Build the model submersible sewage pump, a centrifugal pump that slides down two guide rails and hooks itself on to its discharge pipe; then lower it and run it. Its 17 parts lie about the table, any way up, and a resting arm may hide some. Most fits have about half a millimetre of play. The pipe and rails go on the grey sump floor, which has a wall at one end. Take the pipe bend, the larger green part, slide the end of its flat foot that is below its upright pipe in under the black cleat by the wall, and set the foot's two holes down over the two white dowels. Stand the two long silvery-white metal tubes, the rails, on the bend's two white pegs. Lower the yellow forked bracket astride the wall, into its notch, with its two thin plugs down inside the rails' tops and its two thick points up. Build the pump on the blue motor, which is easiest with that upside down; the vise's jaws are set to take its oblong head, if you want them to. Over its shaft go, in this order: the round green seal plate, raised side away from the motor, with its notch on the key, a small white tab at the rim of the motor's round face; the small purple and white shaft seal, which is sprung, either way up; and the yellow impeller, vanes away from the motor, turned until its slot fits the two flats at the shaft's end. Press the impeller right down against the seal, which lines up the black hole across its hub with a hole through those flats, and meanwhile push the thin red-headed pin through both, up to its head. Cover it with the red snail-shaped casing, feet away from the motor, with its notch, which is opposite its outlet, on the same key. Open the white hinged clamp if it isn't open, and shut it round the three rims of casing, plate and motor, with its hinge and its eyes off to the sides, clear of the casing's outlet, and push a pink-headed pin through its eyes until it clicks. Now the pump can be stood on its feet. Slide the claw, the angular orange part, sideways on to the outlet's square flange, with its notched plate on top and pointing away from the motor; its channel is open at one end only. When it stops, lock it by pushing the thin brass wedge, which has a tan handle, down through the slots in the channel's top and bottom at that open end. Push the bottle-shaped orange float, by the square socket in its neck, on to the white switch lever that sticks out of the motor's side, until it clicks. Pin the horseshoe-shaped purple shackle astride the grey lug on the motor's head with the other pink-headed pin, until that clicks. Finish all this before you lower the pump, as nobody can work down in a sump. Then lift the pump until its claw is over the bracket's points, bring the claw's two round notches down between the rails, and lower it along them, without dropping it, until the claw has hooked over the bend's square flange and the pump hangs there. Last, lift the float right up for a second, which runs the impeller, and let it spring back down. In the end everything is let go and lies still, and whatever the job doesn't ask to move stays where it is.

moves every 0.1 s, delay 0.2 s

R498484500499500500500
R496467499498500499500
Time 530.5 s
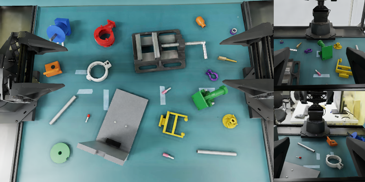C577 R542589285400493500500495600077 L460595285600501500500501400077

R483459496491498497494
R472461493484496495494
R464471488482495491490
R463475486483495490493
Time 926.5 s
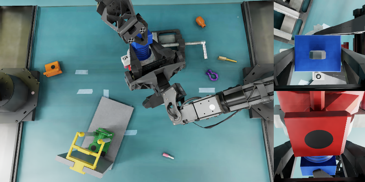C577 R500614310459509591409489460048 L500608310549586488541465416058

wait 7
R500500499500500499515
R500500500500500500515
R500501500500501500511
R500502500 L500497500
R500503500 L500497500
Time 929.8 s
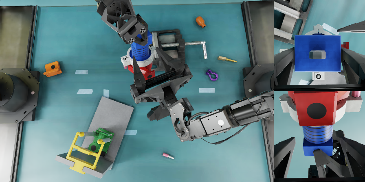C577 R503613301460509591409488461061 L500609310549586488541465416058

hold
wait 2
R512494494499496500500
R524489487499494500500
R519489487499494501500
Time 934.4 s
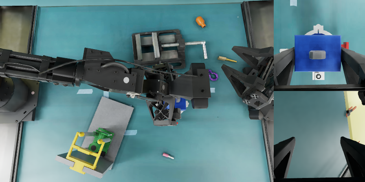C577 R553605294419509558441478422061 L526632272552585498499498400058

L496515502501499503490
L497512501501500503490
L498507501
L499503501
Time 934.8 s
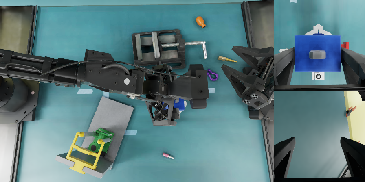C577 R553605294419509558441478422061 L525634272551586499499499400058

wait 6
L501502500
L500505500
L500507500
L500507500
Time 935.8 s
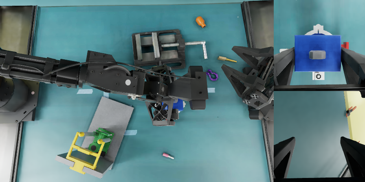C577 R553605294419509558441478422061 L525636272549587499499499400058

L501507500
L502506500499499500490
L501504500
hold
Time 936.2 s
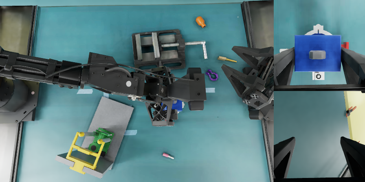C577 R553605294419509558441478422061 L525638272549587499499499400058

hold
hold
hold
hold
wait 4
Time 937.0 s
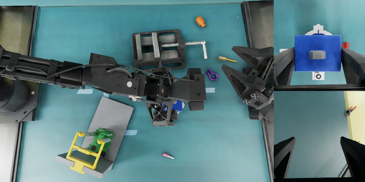C577 R553605294419509558441478422061 L525639272549587498499499400058

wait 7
L500499500500500500515
L500499500500500500515
L500500500500500500511
hold
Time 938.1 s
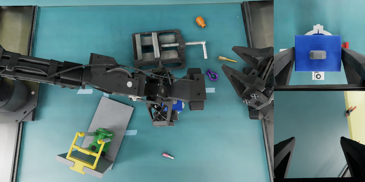C577 R553605294419509558441478422061 L525639272549587498500498400065

hold
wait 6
L495493500
L491487500
L486474501
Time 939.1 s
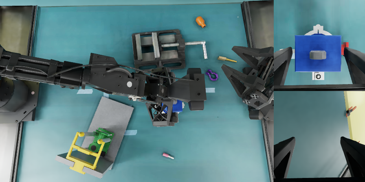C577 R553605294419509558441478422061 L525639272549587498500498400071

L483462501
L473469505500499502495
L464480509499498505495
L463490510499497507500
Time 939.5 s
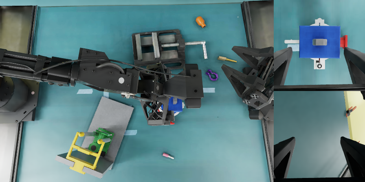C577 R553605294419509558441478422061 L520632273548588499500499400070

L463496515499496507492
L461500517499496508493
L459503519499496509500
L470502515499496506500
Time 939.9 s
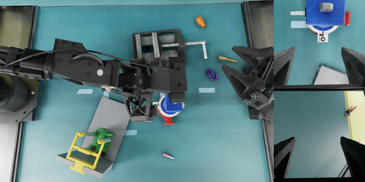C577 R553605294419509558441478422061 L508630275540592499503498400062

L470503514499497506492
L466504514499497507492
L460505517499496509495
L471503514499497506500
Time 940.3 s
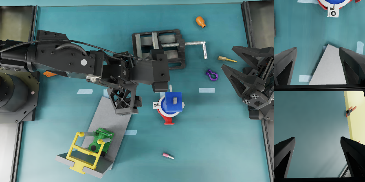C577 R553605294419509558441478422061 L496631279532595499507497400055

L470505514499497507492
L465506514499497508493
L459507516499497509500
L470506513499498507500
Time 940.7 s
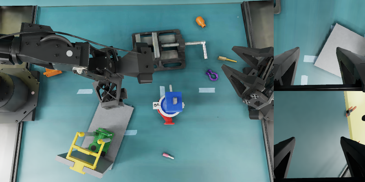C577 R553605294419509558441478422061 L487632283525597499511496401050

L470506513499497507492
L465507514499497509492
L459508516499496510495
L469507513499498508500
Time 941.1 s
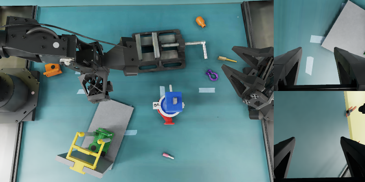C577 R553605294419509558441478422061 L474634287515599498515496401041

L469507512499498507493
L465509513499497509493
L459509515499496510495
L469508512499497508500
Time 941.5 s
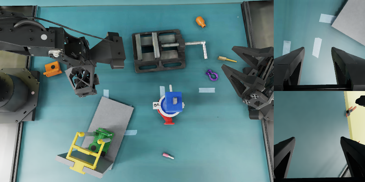C577 R553605294419509558441478422061 L463636291506600497519496402035

L468508512499497508500
L464509512498498509500
L458510515498497511500
L468509512499497509500
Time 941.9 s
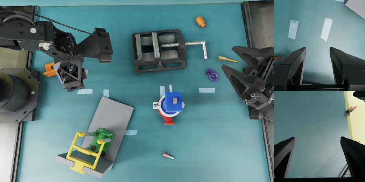C577 R553605294419509558441478422061 L452637295498600496523497403032

L468509511499497509500
L464510511498497509500
L458511514498496511500
L468509511499497508500
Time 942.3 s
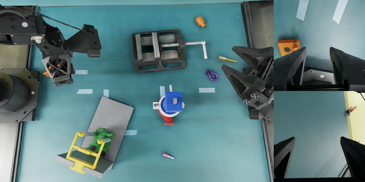C577 R553605294419509558441478422061 L442639298490599495526498404032

L471510509499498508500
L472511508498499508500
L473511508498498508500
L476510506498498507500
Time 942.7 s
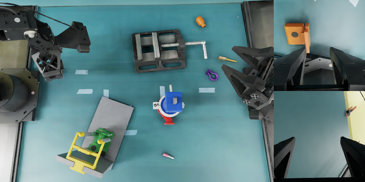C577 R553605294419509558441478422061 L430642302482598493530499405032

L481508505499499506500
L486510502499500505500
L489511501499500504500
L491512500499500503500
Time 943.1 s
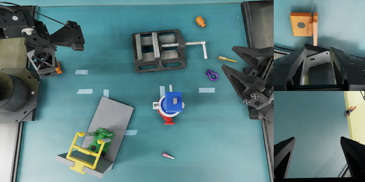C577 R553605294419509558441478422061 L424644304477597492532500405032

L492512500499500503500
L492512500498500503500
L492513500498500503500
L492511500498499503500
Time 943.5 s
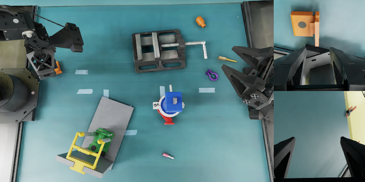C577 R553605294419509558441478422061 L423646305477597493532501405032

L494508499498500503500
L494507499498500503500
L495506499499500503500
L494506499498500504500
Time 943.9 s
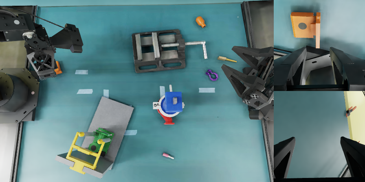C577 R553605294419509558441478422061 L422648305477597493533501406032

L494505499498500503500
L495504499
L497502500
hold
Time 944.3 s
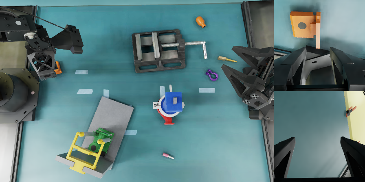C577 R553605294419509558441478422061 L421649305475597492533500405032

hold
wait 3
L499510500
L497518499500502499500
L497521499
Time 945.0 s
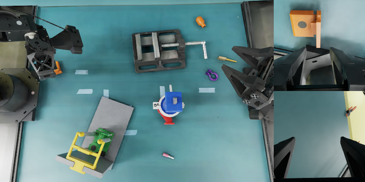C577 R553605294419509558441478422061 L420649305475596491533500405032

L497515500
L498512500
L498511500
L498511500
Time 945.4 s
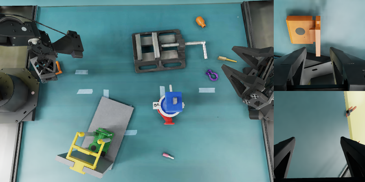C577 R553605294419509558441478422061 L419655304475596491531499405032

L498510499
L499508500
L499508500
L499508500
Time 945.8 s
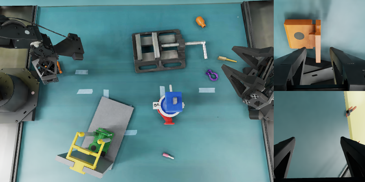C577 R553605294419509558441478422061 L419659304475596491531499405032

L499507500
L499504500
L499502500
hold
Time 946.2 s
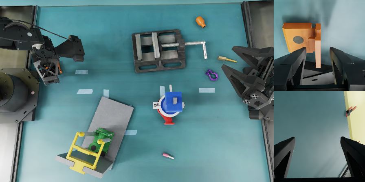C577 R553605294419509558441478422061 L418661304475596491531499405032

hold
hold
L500501499500500500468
L501500500500500500468
L500500500499500500482
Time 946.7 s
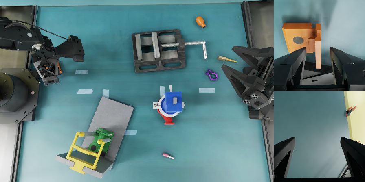C577 R553605294419509558441478422061 L418661304475597491531499405025

L500500500500500500494
L500500500500500500494
L500500500500500500494
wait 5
R500494497503497499500 L505486500499498498494
R500489495505494499500 L510471500499496497494
R500490495504494499500 L512471502500497496494
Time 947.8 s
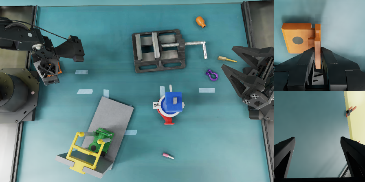C577 R553605294419509558441478422061 L418661304475596491531499405007

R497493496507492499500 L521473502500494493494
R493495498510491498500 L530473502499490490494
R492497500512492498500 L534472503499489488494
R492498502513493497500 L537472503498488488494
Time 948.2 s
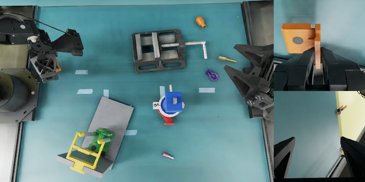C577 R552602293415506552447486416061 L422653304479597488536496407007

R492498501514493496500 L539472502498488487494
R493498501514494496500 L537473502499488488494
R493498502514495496500 L538473502499488488494
R493499502515495496500 L540472502498488487494
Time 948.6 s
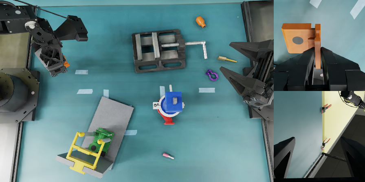C577 R549601294411502545455502411061 L433646304493598483548489413007

R493499502514496496500 L538473502498489488494
R493499502515496495500 L538473502498489488494
R493499501516496494500 L540473502498489487494
R494499502515496495500 L539473502499489487494
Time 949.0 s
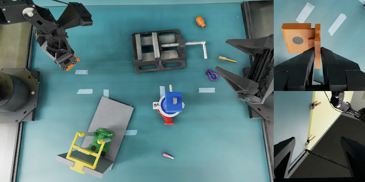C577 R547600294409499541460519410061 L444638304507598480559480422007

R494499501514496495505 L540473501499489487494
R494499501515497494505 L541471500498489487494
R494499501514497494500 L540472499498491488494
R493498501515497495500 L540471499499490487494
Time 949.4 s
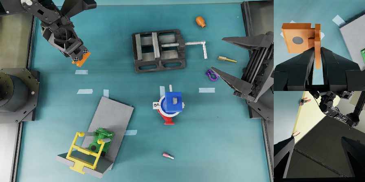C577 R544600295407498536466538414065 L456631305522596480567471432007

R493497502515497495500 L541470498499490487494
R493496502514497495500 L540470498499490487494
R492497501515497494500 L540470498498490487494
R492495501515497494500 L541468499499490486494
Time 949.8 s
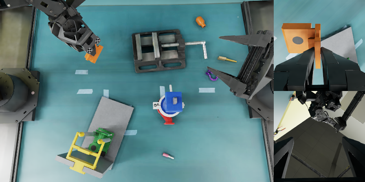C577 R543600296406498533471552420066 L466625306534592482572462442007

R492495501514497494500 L539469499499491487494
R492494501514497495500 L540468498499490486494
R491494501515497494500 L541468498499489486494
R492494501515497495500 L539468497499491486494
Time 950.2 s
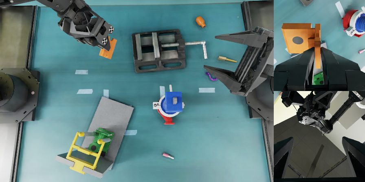C577 R540601296404501529480569430066 L480617306548586486574451455007

R492495501515497494500 L540468498499491486494
R491494502517496493500 L542468498499490486494
R492494502514497495500 L535473497500492488494
R492493502515497494500 L529483496501496491494
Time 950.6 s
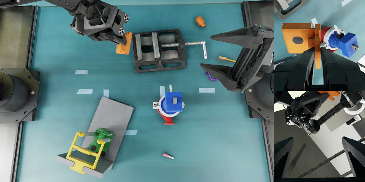C577 R538600297403504525489582443066 L492610307560579491574441468007

R491493501518496493500 L527491497501499494494
R490493502520495491505 L520491497502500495494
R489493503520494491505 L512489497502501496494
R489493503520494491500 L508485496502501495494
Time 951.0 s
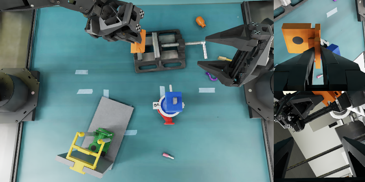C577 R535600297403509522500592460067 L501609307565576494572436473007

R490493503521494491500 L506485497501501496494
R490492503521494491500 L506486496501501496494
R490492503520493491500 L506486496501501496494
R490492503520493491500 L504489497501501497494
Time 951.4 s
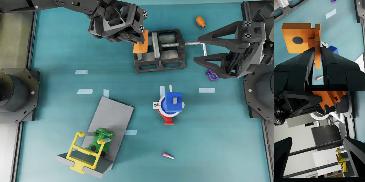C577 R532600298403517517514598484070 L502609307565575495572436473007

R490493503520492490500 L502492498
R490492503520492491500 L501494499
R491491503520492491500 L500496499
R491491503520491491500 L500496500
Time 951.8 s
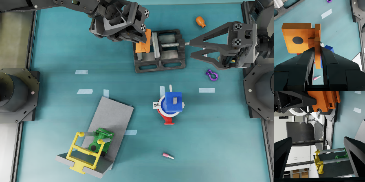C577 R529600298405527514528596509070 L503607306567574495570435472007

R491491503519490491500 L500496500
R491491503516490491500 L499497500
R490490503514491492500
R490490502514492492500
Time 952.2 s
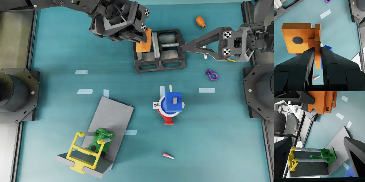C577 R527600299408537512539584538070 L504606306567574495570434472007

R490490502517491491500
R491490502518490491500
R491490502518490491500
R491490502518490491500
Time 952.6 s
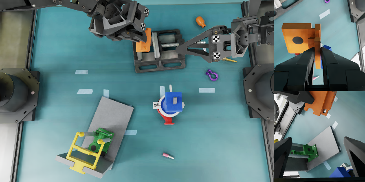C577 R524600300413548509544570556070 L503606306568573495570434472007

R491490501518490491500
R491490500518489491500
R491489498518488491500
R491489498517488491500
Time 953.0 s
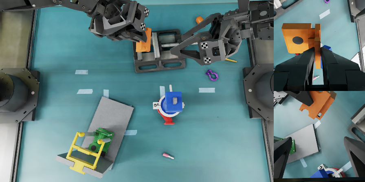C577 R521600302419558511546549574070 L503606306568573495570434472007

R491489498517488491500
R491489498516488491500
R491489498516488491500
R491489498516489490500
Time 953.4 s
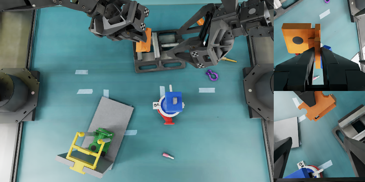C577 R519600303427567514540525588071 L503606306568573495570434471007

R491489498516489490500
R491490498516489490500
R492489498516489490500
R492489498516489490500
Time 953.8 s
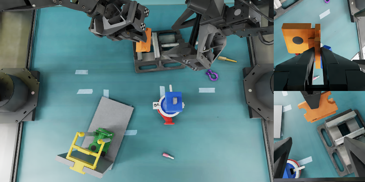C577 R516600303436575519530501595071 L503606306568573495570434471007

R491489498516489490500
R491490499515489490500
R492490499515490489500
R492491498510493494500
